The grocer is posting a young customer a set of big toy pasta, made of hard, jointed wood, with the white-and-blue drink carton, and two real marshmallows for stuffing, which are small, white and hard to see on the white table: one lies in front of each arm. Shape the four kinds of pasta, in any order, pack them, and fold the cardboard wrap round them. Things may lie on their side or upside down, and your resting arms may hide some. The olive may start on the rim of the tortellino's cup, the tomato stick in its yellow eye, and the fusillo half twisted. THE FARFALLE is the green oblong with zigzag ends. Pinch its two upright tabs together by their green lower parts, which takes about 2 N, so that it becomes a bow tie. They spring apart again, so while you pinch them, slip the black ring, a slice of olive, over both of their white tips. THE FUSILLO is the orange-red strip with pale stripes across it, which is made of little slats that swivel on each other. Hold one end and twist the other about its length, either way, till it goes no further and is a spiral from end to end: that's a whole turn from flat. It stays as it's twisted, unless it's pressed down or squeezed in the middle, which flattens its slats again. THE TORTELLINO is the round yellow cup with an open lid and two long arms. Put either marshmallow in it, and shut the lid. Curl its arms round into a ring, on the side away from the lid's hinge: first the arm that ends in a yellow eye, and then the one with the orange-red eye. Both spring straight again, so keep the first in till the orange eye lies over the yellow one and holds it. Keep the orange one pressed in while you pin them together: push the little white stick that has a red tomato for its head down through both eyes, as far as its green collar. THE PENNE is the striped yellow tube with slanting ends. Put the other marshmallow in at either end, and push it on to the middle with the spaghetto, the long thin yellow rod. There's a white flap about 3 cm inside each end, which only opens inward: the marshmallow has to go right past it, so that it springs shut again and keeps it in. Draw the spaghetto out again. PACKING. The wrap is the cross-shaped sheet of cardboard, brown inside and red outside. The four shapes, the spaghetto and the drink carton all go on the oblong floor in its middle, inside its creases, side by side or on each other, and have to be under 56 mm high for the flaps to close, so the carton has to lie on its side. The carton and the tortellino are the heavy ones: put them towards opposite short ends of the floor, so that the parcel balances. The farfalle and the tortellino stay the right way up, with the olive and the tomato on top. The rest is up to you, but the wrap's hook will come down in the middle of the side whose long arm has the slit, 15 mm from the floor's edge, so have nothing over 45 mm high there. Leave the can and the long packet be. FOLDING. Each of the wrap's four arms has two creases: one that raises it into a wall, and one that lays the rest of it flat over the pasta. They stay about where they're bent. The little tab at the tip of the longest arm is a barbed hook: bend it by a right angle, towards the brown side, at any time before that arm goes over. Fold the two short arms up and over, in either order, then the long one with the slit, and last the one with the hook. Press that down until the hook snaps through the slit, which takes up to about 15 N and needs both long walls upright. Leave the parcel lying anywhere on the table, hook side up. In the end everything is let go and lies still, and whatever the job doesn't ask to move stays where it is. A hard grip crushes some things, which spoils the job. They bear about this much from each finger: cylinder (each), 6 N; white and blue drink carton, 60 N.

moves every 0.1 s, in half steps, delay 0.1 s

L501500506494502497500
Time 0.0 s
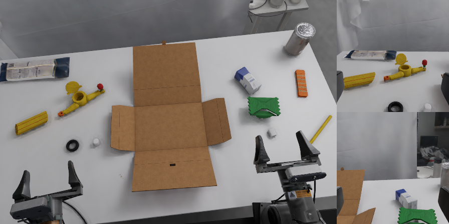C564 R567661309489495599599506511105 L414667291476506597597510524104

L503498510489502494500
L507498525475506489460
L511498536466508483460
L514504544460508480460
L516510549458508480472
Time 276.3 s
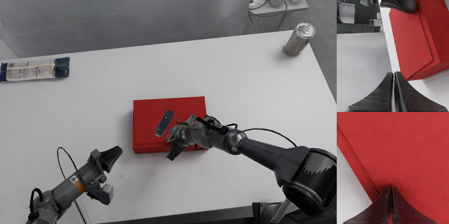C564 R495702321462589526551497586000 L460681306563530572481596478000

R527566479488500486500
R527566479488500486500
R527566479486500486500
R527566477486500486500
R525566477486500484500
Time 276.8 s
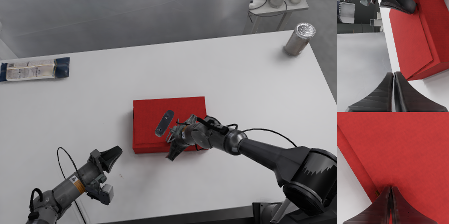C564 R495702321462589526551497586000 L460681306563530572481596478000

R525566477486500484500
R527566477486500484500
R527566477486500484500
R527566477486500484500
R523558481486500486500
R520548485486500486500
R511530491488500486500
R505514495486500484500
R498494500488500486500
R493480505491500489500
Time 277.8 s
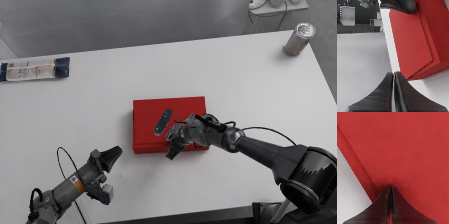C564 R495702321466592522550498586000 L460681306563530572481596478000

R495456503495500495500 L500500500500500500540
R497432504 L500500500500500500540
R515418496507504509540 L500500500500500500534
R530412488514506518540 L500500500500500500514
R530426488514504518533
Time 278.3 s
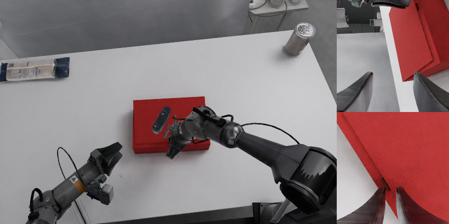C564 R499694317470594518550500586032 L460681306563530572481596478044

R536444487512504518513
R534456486512506518500
R532458486511506520500
R523458491513504520500
R516460498513504520500
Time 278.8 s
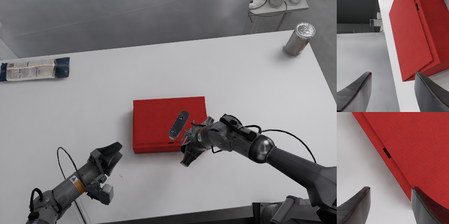C564 R509689311466592521553500585045 L460681306563530572481596478044

R506464503512504516500
R503466506510504515500
R501468506510504515500
R501468506510502515500
R501468506510502514500
